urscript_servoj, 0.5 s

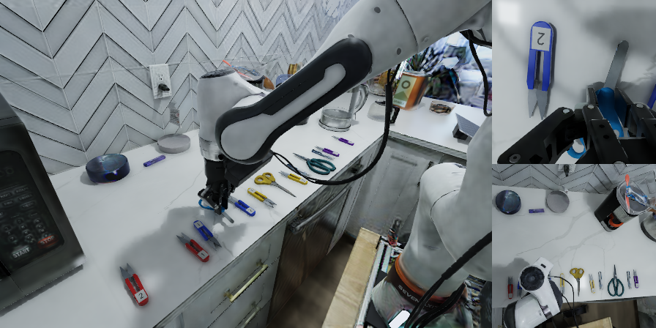R joints 18 -4 0 -135 0 132 17, 470 150 33, -3 -1 -100, 0 100 -1, 24. Camera 152 512 478, 48 -70 -53, -81 -59 5
servoj([0.3113, -0.0640, -0.0034, -2.3502, -0.0071, 2.3073, 0.2978])
rq_move(185)

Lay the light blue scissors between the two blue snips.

servoj([0.3132, -0.0756, -0.0002, -2.3910, -0.0069, 2.3541, 0.3025])
rq_move(255)
